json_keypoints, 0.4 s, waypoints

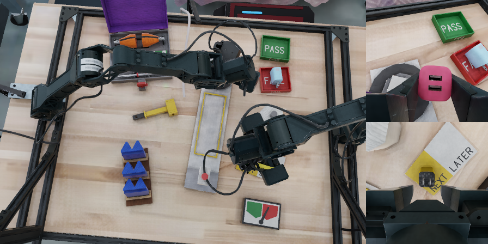R -94 -175 89, 0 0 -100, -91 -42 0, 42. L 161 -99 95, 54 -41 -73, -42 -89 19, 32. Camera -258 27 964, 26 2 -97, 8 -100 0
{"right": {"points": [-94.2, -174.6, 208.7, -65.7, -161.8, 88.7, -122.3, -188.0, 88.7]}, "left": {"points": [95.7, -48.9, 183.3, 149.8, -121.6, 100.5, 171.4, -75.6, 90.4]}}

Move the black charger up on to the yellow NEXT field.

{"right": {"points": [-94.2, -174.8, 208.4, -65.9, -162.2, 88.4, -122.0, -188.0, 88.4]}, "left": {"points": [117.1, -37.3, 185.0, 160.7, -89.7, 84.2, 181.2, -54.8, 83.0]}}
